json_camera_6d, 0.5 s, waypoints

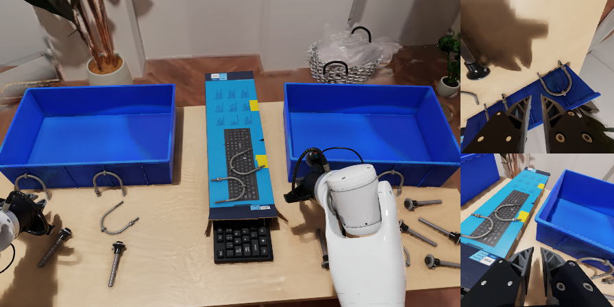R 168 68 850, -17 -5 98, 92 -36 14, 14. L -431 104 835, -4 -17 98, -87 -47 -11, 14. Camera 796, 0 -62 -78
{"right": {"position": [0.168, 0.068, 0.850], "rotation": [-0.343, -0.933, -0.110, 0.923, -0.356, 0.143], "gripper": 0.014}, "left": {"position": [-0.431, 0.104, 0.835], "rotation": [-0.484, 0.865, 0.131, -0.874, -0.472, -0.114], "gripper": 0.014}}

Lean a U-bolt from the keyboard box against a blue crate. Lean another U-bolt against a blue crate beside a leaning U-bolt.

{"right": {"position": [0.055, 0.043, 0.852], "rotation": [-0.717, -0.687, -0.121, 0.558, -0.669, 0.491], "gripper": 0.014}, "left": {"position": [-0.328, 0.121, 0.833], "rotation": [-0.432, 0.902, -0.012, -0.876, -0.416, 0.243], "gripper": 0.014}}
